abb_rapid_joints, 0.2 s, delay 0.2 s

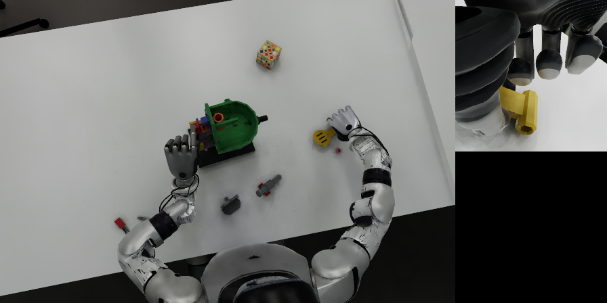R joints -35 -58 32 57 -72 -32 -11, 362 -345 7, 13 -32 -94, -92 -39 0, 22, tips -8 -81 132, -9 -115 132, 2 -77 89, 16 -82 84, 33 -86 75. L joints -34 41 -67 -9 19 49 71, 366 82 181, 92 -37 -15, 18 6 98, 30, tips -6 75 134, -7 118 133, 3 80 84, 18 83 80, 32 84 73. Camera 136 38 864, 24 -4 -97, -17 -99 0
T_ROB_R: MoveAbsJ [-34.5,-57.6,32.4,57.2,-71.7,-31.8,-11.4], vmax, fine, tool0;
T_ROB_R: g_MoveTo 21.5;
T_ROB_R: Set_thumb [-7.6,-80.9,131.7];
T_ROB_R: Set_index [-9.0,-115.5,131.6];
T_ROB_R: Set_middle [2.3,-77.4,89.0];
T_ROB_R: Set_ring [16.2,-81.6,83.8];
T_ROB_R: Set_little [32.9,-86.5,74.9];
T_ROB_L: MoveAbsJ [-33.8,41.4,-67.5,-9.0,19.5,49.5,71.3], vmax, fine, tool0;
T_ROB_L: g_MoveTo 30.3;
T_ROB_L: Set_thumb [-5.8,75.0,134.1];
T_ROB_L: Set_index [-7.3,118.3,132.8];
T_ROB_L: Set_middle [3.4,79.6,83.9];
T_ROB_L: Set_ring [17.8,83.0,80.2];
T_ROB_L: Set_little [32.0,83.8,73.4];

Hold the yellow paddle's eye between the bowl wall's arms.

T_ROB_R: MoveAbsJ [-32.4,-62.9,28.6,47.3,-66.5,-34.0,-2.9], vmax, fine, tool0;
T_ROB_R: g_MoveTo 6.5;
T_ROB_R: Set_thumb [-7.6,-80.8,131.8];
T_ROB_R: Set_ring [16.1,-81.6,83.7];
T_ROB_L: g_MoveTo 34.7;
T_ROB_L: Set_thumb [-5.7,75.3,134.0];
T_ROB_L: Set_index [-7.2,118.1,132.8];
T_ROB_L: Set_ring [17.8,83.0,80.1];
